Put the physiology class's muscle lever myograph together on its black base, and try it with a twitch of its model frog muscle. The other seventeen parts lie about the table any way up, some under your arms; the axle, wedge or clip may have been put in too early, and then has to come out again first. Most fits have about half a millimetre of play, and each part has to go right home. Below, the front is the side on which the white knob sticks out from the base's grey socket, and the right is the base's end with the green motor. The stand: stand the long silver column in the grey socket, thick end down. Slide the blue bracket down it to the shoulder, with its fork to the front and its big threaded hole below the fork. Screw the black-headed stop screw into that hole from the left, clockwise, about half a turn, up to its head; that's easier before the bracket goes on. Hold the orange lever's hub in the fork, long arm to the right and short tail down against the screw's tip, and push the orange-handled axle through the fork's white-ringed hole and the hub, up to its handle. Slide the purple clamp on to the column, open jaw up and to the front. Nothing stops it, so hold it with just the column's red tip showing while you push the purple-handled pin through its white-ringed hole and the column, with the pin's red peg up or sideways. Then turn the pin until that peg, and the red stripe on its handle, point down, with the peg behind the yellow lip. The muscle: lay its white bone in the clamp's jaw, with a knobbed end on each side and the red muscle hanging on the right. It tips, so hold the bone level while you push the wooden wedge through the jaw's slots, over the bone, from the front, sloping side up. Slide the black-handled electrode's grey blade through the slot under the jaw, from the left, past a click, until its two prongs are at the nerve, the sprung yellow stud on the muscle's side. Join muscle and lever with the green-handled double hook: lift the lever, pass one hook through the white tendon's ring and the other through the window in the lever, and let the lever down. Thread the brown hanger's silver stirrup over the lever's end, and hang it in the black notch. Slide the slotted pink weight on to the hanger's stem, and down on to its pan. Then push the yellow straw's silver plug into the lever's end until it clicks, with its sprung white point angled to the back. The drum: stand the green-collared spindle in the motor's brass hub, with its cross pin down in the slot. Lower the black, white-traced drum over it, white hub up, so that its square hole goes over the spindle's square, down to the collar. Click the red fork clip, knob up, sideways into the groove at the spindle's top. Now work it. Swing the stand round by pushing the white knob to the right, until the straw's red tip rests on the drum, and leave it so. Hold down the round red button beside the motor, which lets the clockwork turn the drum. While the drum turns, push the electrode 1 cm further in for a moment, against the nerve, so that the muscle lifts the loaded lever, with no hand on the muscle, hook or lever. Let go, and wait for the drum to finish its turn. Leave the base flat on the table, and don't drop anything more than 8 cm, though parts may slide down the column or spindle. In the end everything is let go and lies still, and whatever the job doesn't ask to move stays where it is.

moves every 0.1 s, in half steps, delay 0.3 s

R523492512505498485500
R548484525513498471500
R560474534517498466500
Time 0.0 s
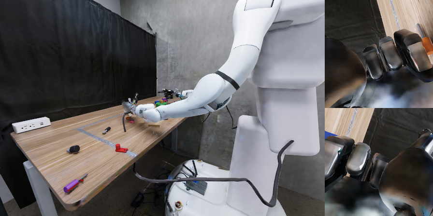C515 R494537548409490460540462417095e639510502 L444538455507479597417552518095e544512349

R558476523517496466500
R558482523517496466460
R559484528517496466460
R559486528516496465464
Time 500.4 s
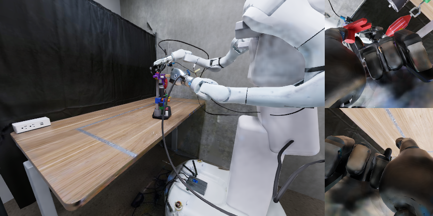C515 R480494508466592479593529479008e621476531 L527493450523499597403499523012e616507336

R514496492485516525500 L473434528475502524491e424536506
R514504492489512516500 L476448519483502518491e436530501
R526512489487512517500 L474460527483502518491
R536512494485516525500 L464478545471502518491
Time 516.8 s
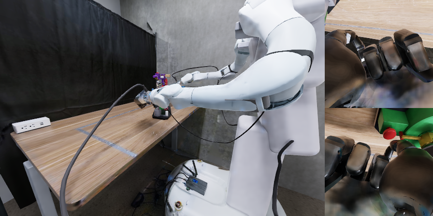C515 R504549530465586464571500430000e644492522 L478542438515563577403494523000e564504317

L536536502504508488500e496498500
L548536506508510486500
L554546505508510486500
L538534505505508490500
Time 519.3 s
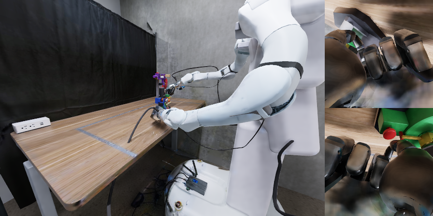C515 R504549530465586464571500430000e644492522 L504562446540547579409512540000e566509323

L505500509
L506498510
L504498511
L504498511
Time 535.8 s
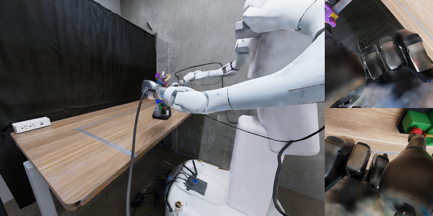C515 R512546546464586464571500430057e649485525 L488510415516502599403518515057e581492304

R504502507
hold
hold
hold
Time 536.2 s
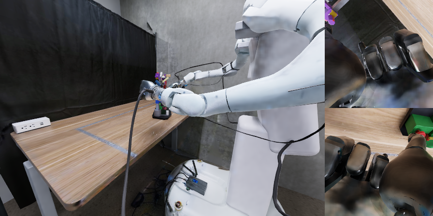C515 R514547548465587464571499429057e649485525 L487510414517502598403516517057e580493304

hold
hold
hold
hold
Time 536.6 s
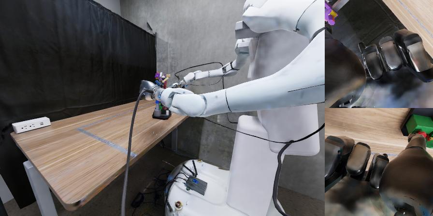C515 R514547548465587464571499430057e649485525 L487510414518502598403516517057e580493304

hold
hold
hold
hold
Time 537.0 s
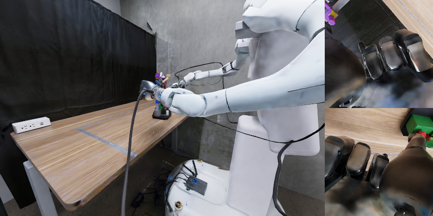C515 R514547548465587464571499430057e649485525 L487510414518502598403516517057e580493304

hold
hold
hold
hold
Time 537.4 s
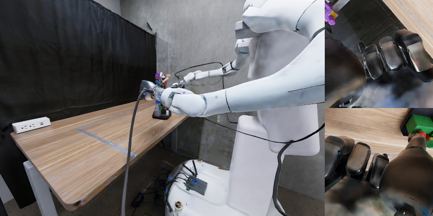C515 R514547548465587464571499430057e649485525 L487510414518502598403516517057e580493304

done
